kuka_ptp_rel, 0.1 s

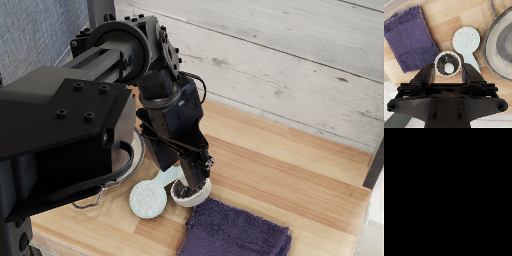R joints 15 21 15 -14 64 42, 310 45 54, -11 -28 -95, 34 89 -30, 42. Camera -9 -109 599, 54 24 -80, 41 -91 0

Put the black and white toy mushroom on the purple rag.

PTP_REL {A1 -0.06, A2 0.36, A3 0.03, A4 -0.06, A5 -0.51, A6 0.05}
GRIP(42.4)
